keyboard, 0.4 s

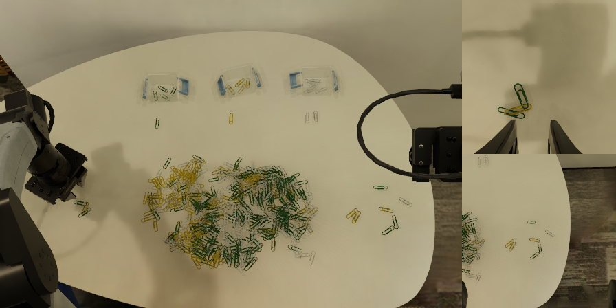R 280 560 265, 2 90 43, 100 0 -3, 98. L -344 798 320, 2 100 1, 48 -2 87, 25. Camera 853, -4 90 44, 100 4 0

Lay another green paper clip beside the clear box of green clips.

L> a7 f23 s6 k1 q9
